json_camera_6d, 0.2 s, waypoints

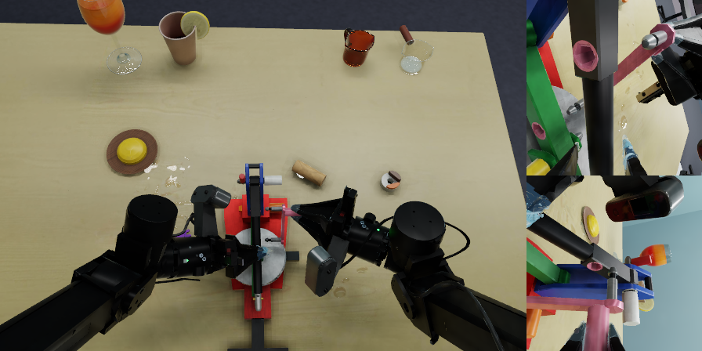R 54 57 673, -87 -33 36, 0 -74 -68, 13. L -12 120 680, 86 1 50, 50 -5 -86, 29. Camera 746, 0 -42 -91
{"right": {"position": [0.054, 0.057, 0.673], "rotation": [-0.485, 0.593, -0.643, 0.000, -0.736, -0.677], "gripper": 0.013}, "left": {"position": [-0.012, 0.120, 0.680], "rotation": [-0.014, -0.999, 0.050, 0.502, -0.050, -0.864], "gripper": 0.029}}

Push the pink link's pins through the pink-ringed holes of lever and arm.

{"right": {"position": [0.055, 0.058, 0.675], "rotation": [-0.488, 0.587, -0.646, -0.003, -0.741, -0.671], "gripper": 0.000}, "left": {"position": [-0.011, 0.116, 0.681], "rotation": [-0.031, -0.999, 0.044, 0.510, -0.054, -0.858], "gripper": 0.030}}
